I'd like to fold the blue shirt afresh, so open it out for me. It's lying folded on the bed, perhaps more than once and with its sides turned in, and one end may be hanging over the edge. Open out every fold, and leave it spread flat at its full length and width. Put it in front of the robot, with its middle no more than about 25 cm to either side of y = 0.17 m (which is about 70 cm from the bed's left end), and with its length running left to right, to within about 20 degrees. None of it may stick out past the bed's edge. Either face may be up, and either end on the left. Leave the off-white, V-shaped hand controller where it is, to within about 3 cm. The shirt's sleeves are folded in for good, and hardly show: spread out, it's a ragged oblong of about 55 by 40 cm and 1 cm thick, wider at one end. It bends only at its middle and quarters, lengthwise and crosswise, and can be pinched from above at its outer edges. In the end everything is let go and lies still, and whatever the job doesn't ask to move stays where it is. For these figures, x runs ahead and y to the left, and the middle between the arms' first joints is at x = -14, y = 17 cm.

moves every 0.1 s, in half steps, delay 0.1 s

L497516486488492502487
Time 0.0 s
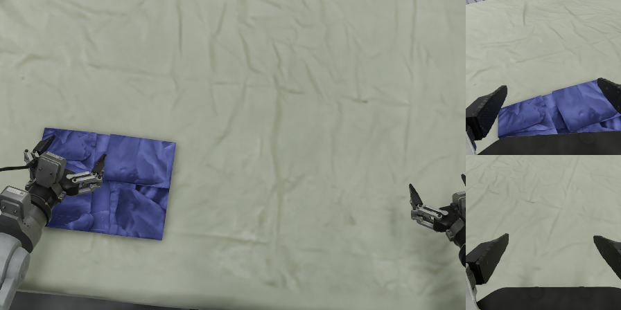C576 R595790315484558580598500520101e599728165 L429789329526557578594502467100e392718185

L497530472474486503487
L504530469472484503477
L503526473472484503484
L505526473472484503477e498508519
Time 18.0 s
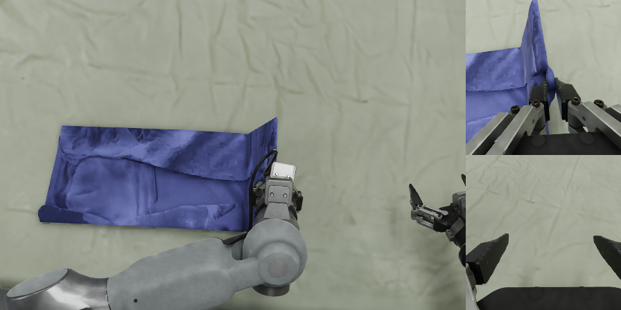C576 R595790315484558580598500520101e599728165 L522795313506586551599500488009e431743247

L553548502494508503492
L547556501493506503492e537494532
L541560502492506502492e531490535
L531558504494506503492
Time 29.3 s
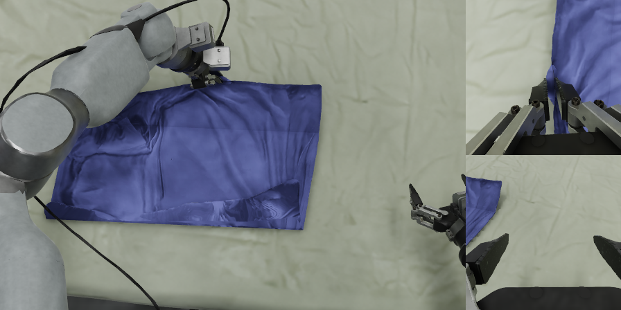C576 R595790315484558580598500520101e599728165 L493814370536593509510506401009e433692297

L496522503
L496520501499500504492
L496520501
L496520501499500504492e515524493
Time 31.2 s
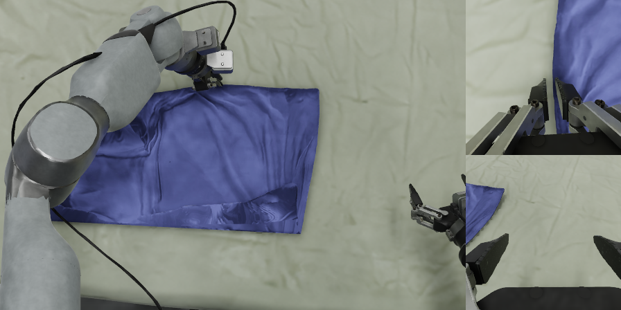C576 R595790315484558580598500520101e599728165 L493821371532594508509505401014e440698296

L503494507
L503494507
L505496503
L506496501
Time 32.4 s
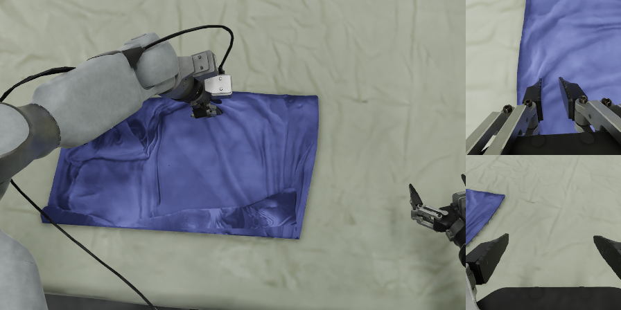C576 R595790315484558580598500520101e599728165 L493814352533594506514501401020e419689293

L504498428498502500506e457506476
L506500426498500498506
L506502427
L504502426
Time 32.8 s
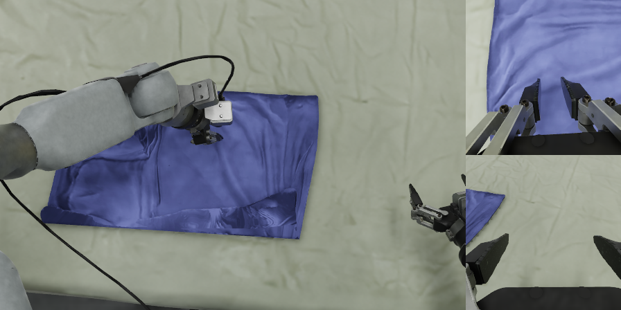C576 R595790315484558580598500520101e599728165 L493814339533594505514501401025e410689289

L504500424
L504502426
L504502426
L502502426
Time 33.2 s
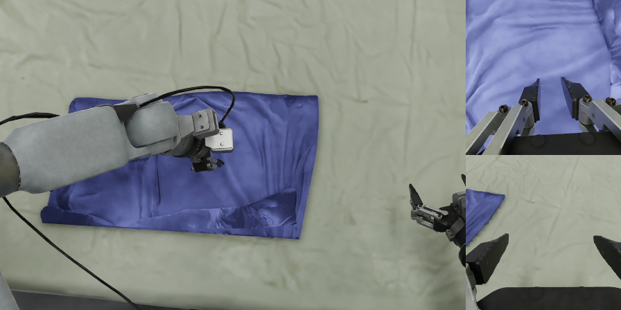C576 R595790315484558580598500520101e599728165 L494814326534594505514501401025e404689285

L501502429e482490489
L501502453e494486501
L499500465500502502505
L499500472502502502505
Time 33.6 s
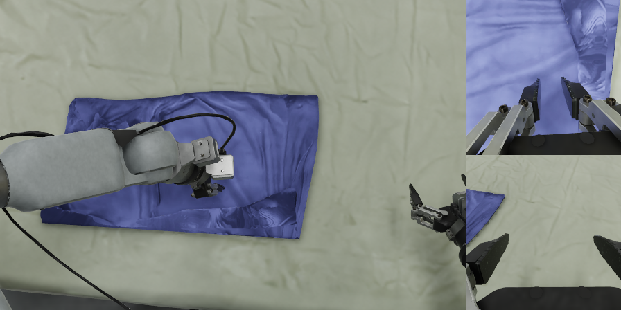C576 R595790315484558580598500520101e599728165 L494814315534594505514500401026e401688283

L499500464
L496502470
L497504476e501488506
L498504480e504484509
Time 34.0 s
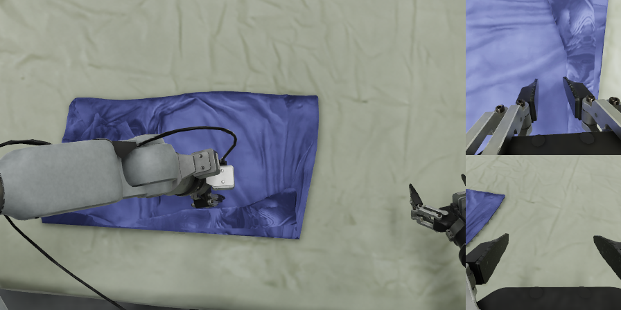C576 R595790315484558580598500520101e599728165 L494814309534594505514501401030e400688282

L497500482
L499498484
L499500484
L498502488e506486509
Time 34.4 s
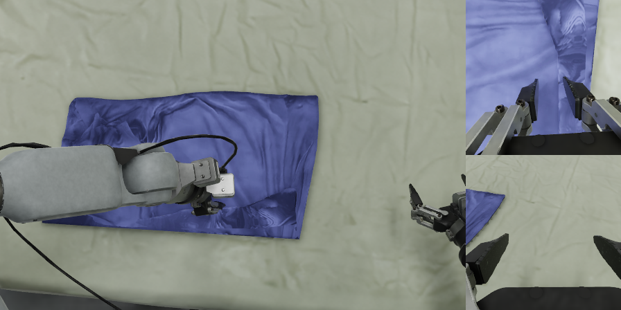C576 R595790315484558580598500520101e599728165 L495814306534594505513501401030e400686283

L498502490e506486509
L498500498
hold
hold
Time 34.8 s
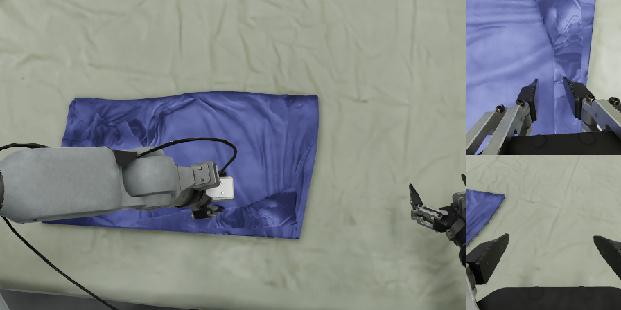C576 R595790315484558580598500520101e599728165 L494814305533594505513500401030e400685284

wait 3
L497514494
L494522489
L489526484
L491522487498502500500
L492518491e510496508
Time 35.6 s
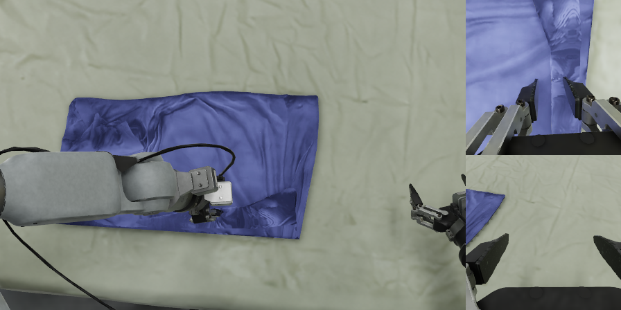C576 R595790315484558580598500520101e599728165 L493818303534594505513501401030e401686284

L495516495e512496512
L496516499
L496516503
L498518500
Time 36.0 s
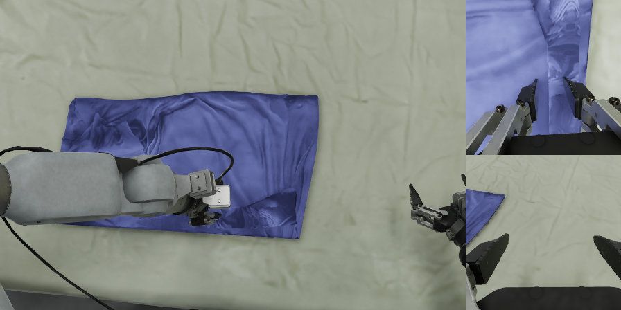C576 R595790315484558580598500520101e599728165 L493820302534594504512500401030e403686285

L498512498500500500471
L498506498500500500471
L498502500500500500481
L498502498500500500492
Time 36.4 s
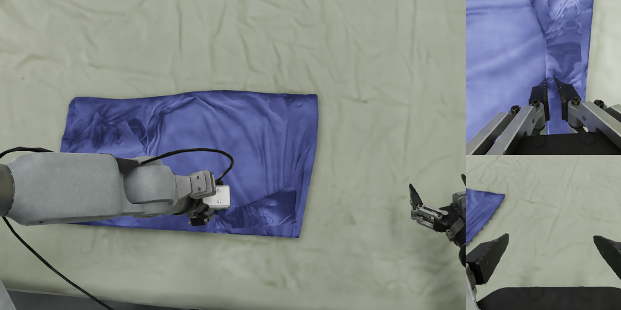C576 R595790315484558580598500520101e599728165 L493822302534594504512500401009e403687285

L498502500500500500492
L498502498500500500492
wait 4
L502490520499498496492
L504480540499498494492
L501458526502502487492
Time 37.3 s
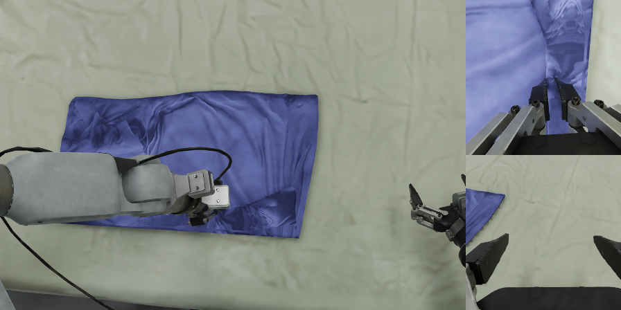C576 R595790315484558580598500520101e599728165 L493822303535594503512499401009e402686284

L501442504504506481492
L498446468501512482492
L499454453501518484492
L500468445502522489492
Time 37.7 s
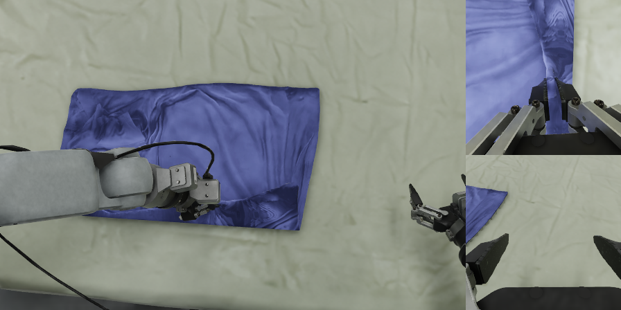C576 R595790315484558580598500520101e599728165 L493812302546589502506500400009e396681281

L498480439501522494492
L500496437500522500492e489502488
L498510439501522506492e497510494
L503508463501514504492
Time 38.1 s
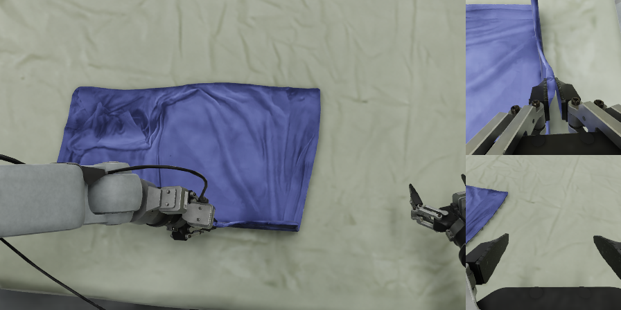C576 R595790315484558580598500520101e599728165 L491810291548588496490501401009e393679278

L505516471501510506492
L503526473502510510492
L502528469500510510492
L501516484501506504492
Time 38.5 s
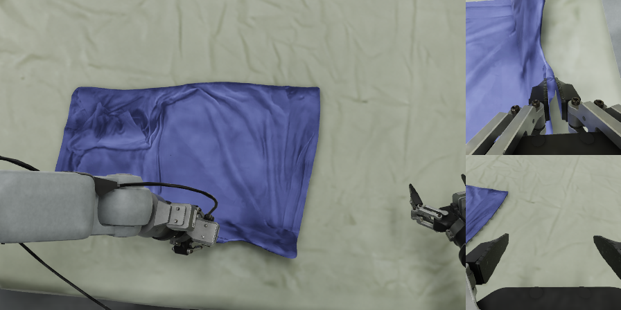C576 R595790315484558580598500520101e599728165 L492814284543590493482501402009e395681280

L500516490501504506492
L500520492500502508492
L501520494500502508492
L499518496501502506492
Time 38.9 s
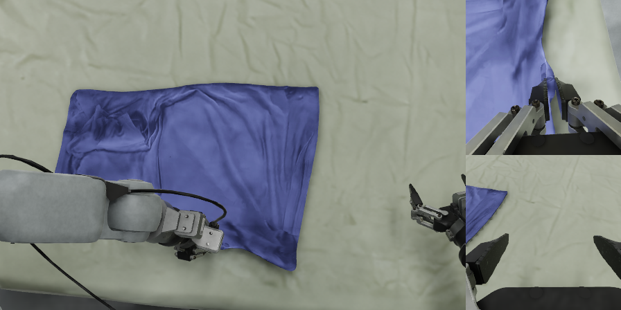C576 R595790315484558580598500520101e599728165 L492817282538592492479500402009e398683282

L500516498501502506492
L500516498
L500516498501502506492
L500514498
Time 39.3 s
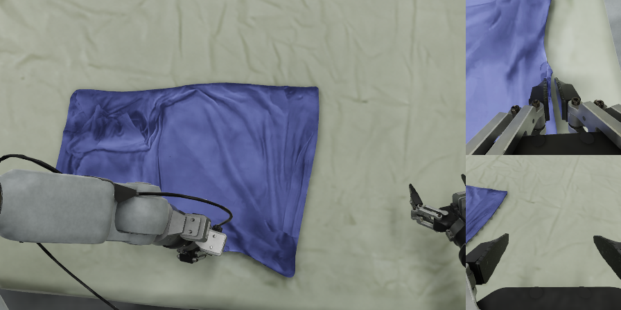C576 R595790315484558580598500520101e599728165 L492820281535593492478500402009e400685283

L502506500
hold
hold
hold
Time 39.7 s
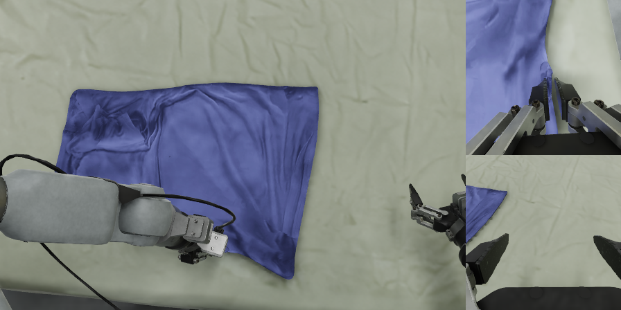C576 R595790315484558580598500520101e599728165 L492822281534594492477500403009e401686284

L499500496500500500514
L500500492500500500512
L497458493500500500510
L495416495
L478400504
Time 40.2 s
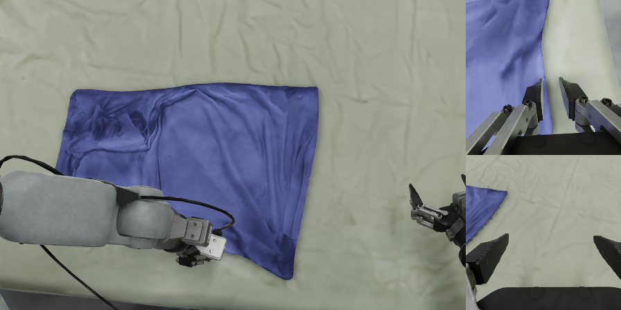C576 R595790315484558580598500520101e599728165 L490817280533594492477500403020e399683283

L464406503
L443418503
L441424499
L439426502
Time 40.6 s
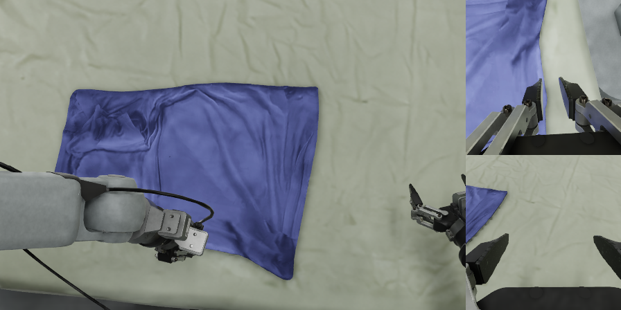C576 R595790315484558580598500520101e599728165 L481800280533594492477500403020e388670274

L439426502
L438428504
L440428503
L440428505
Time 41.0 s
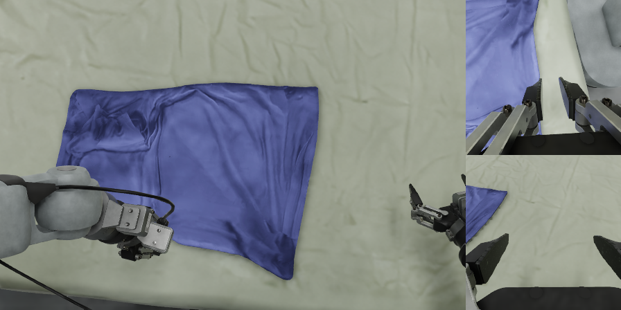C576 R595790315484558580598500520101e599728165 L468786279533594491477499403020e376660258

L440428505e453500381
L467456506e473508424
L496482509
L505494503
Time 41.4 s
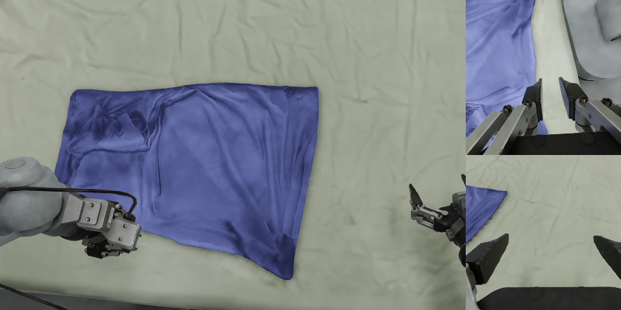C576 R595790315484558580598500520101e599728165 L458776280533594492478499402020e369659241

L502496502
L502496502
hold
hold
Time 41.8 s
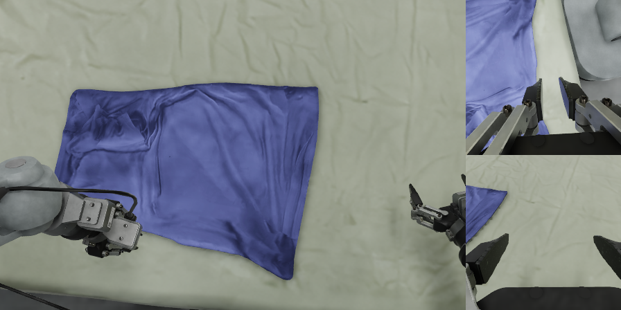C576 R595790315484558580598500520101e599728165 L459776280533594492478500403020e369659241

hold
hold
hold
hold
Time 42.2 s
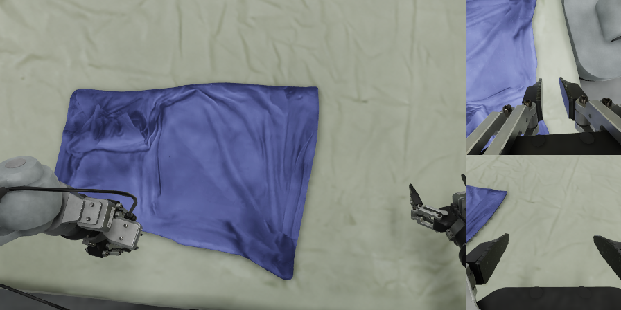C576 R595790315484558580598500520101e599728165 L459776280533594492478500403020e369659241

hold
hold
hold
hold
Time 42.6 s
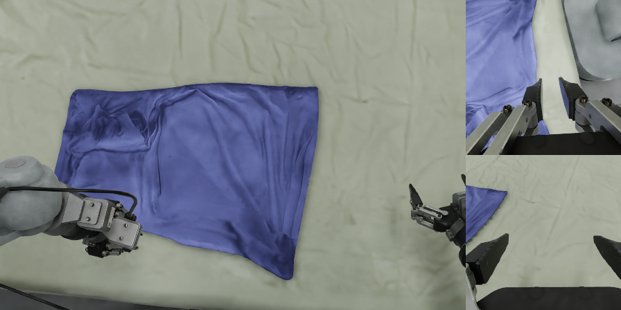C576 R595790315484558580598500520101e599728165 L459776280533594492478500403020e369659241

hold
hold
hold
hold
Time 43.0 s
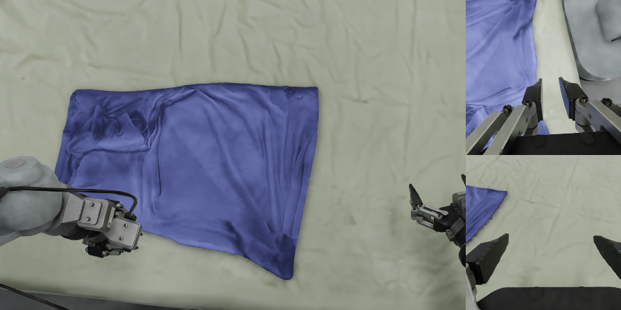C576 R595790315484558580598500520101e599728165 L459776280533594492478500403020e369659241

done
